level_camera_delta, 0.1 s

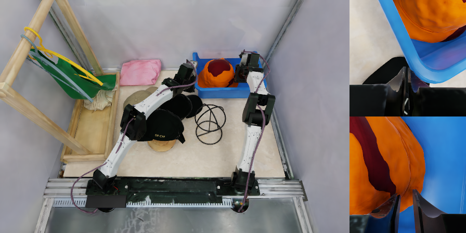R 354 915 783, -10 73 67, 99 11 3, 19. L 84 864 692, 46 60 66, 88 -20 -43, 0. Camera 983, -2 87 50, 100 2 0

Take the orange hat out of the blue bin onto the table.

R500475508501509517513 L500500500500500500500
